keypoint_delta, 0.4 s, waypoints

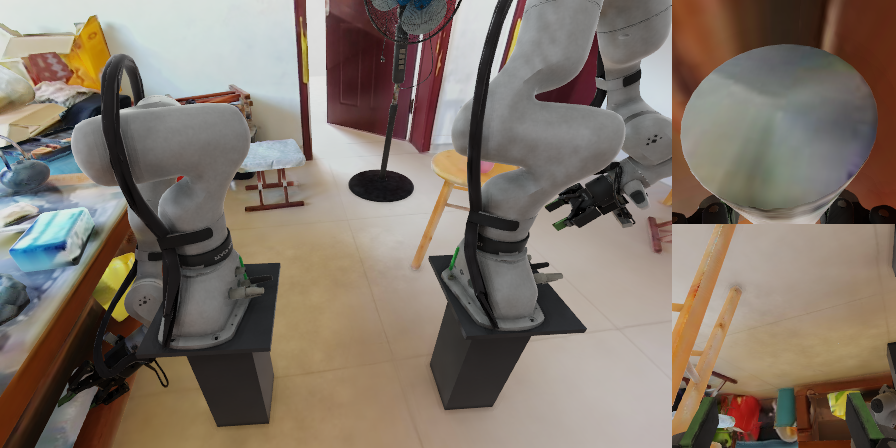R 618 510 771, -60 77 20, -28 3 -96, 91. L -632 797 387, -68 31 -67, 34 94 9, 52. Camera 847, 0 57 82, 100 0 0

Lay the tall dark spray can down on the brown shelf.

R513500497495502490499495498 L513502489494466491519543499
